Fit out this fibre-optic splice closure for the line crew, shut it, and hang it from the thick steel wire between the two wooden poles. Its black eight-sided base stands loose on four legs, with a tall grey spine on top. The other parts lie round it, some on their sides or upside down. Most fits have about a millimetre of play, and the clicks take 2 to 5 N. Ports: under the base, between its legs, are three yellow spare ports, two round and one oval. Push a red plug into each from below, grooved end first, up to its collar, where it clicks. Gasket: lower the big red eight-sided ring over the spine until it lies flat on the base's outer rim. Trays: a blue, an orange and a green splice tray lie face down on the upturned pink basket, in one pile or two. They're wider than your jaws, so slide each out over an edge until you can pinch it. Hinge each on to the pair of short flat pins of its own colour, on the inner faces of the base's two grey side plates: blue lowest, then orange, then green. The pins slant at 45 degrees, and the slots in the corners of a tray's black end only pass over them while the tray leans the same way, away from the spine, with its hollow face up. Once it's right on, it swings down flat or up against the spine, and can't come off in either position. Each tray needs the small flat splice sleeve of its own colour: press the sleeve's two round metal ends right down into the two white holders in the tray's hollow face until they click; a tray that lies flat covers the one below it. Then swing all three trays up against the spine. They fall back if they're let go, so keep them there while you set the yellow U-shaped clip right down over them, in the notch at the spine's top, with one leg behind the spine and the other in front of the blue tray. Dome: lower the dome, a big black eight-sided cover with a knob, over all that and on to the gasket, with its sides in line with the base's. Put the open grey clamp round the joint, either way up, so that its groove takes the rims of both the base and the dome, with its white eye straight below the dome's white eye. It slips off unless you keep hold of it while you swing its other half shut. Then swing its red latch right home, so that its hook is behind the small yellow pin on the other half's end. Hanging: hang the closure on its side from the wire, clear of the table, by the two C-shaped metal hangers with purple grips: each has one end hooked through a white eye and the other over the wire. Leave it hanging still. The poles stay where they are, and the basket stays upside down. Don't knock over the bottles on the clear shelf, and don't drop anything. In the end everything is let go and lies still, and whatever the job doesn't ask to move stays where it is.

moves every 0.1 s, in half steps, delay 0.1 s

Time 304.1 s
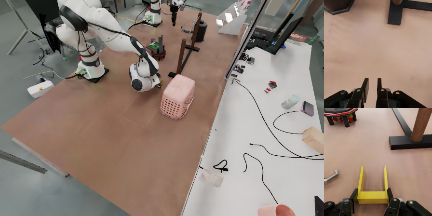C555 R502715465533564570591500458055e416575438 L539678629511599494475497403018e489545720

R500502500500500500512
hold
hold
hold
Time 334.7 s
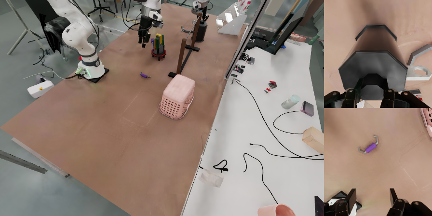C555 R473648486478595476545488411063e374546493 L611675647524594524430500571037e517553699

L499502502500500500463
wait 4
L495466497
L491430496500502500490
L461408475500514500490
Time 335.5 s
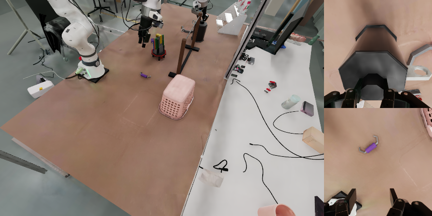C555 R473648486478595476545488411063e374546493 L610673646524594524430500571037e515552700

L434416458500524500490
L423450453499524502490
L440462463500520500490
L455460473500518500490
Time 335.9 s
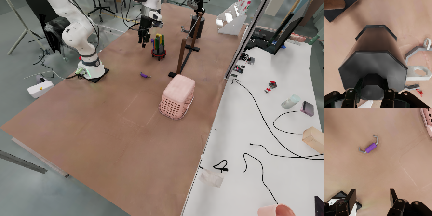C555 R473648486478595476545488411063e374546493 L597659639527594520442500581037e506548707

L468470478500512500490
L463470476500512500490
L458466472500516500490
L442456464500518500490
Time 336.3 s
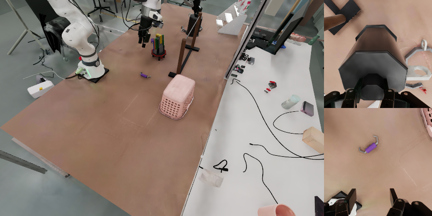C555 R473648486478595476545488411063e374546493 L591655635528594517449499586037e503547710

L459466479500512500490
L467470480500512500490
L461470475499516502490
L440456463497520501490
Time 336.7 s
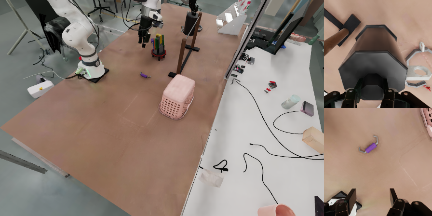C555 R473648486478595476545488411063e374546493 L581649629530594514461499592037e498546714

L457464478500512500490
L465470481500512500490
L460468472500516500490
L441456461498520499490
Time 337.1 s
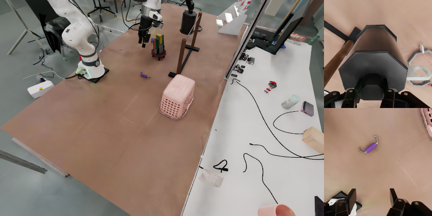C555 R473648486478595476545488411063e374546493 L571644623532594510472499596037e495545718

L459464479500512500490
L466470482501510503490
L460466472499516502490
L441454461500520500490
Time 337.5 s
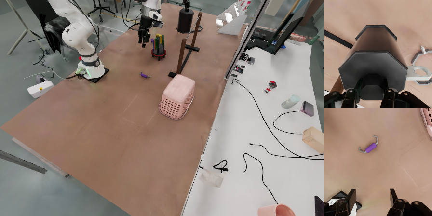C555 R473648486478595476545488411063e374546493 L562639618532594506483499598037e493545720

L457464478500512500490
L467468480500510500490
L463466471500516500490
L438456462500520500490
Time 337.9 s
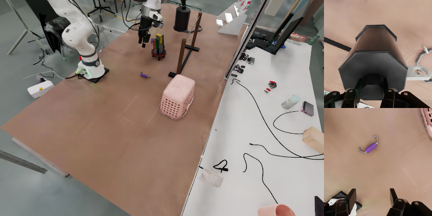C555 R473648486478595476545488411063e374546493 L554633613533594503494499600037e491545722

L457466478499512502490
L466470478499512502490
L461468471500518500490
L439458456498520499490
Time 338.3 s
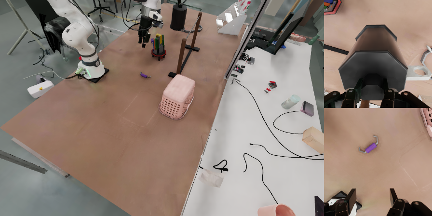C555 R473648486478595476545488411063e374546493 L544628607533594499505499600037e490545723

L459470474500512500490
L471474473499512502490
L462474463500518500490
L442464449500522500490
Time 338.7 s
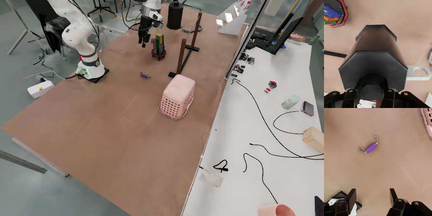C555 R473648486478595476545488411063e374546493 L536623601533594495517500599037e490545722

L460472468502514501490
L471476467499514502490
L465476457499518502490
L447474444498522499490
